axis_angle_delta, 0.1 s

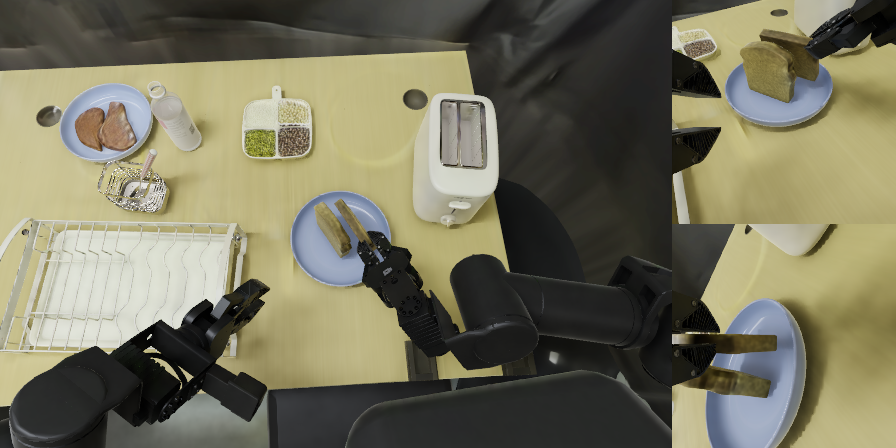R 372 1 109, 71 19 -67, -48 83 -27, 11. L 276 198 156, 52 -42 -74, -62 41 -67, 29. Camera 154 73 844, 33 -2 -94, -6 -100 0

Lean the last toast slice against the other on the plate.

right position: -0.3 0.3 -1.5; rotation: -0.19 0.83 0.53 0.3; gripper: 0.9
left position: 0.0 0.0 0.0; rotation: -0.05 -0.98 -0.18 0.1; gripper: 3.0
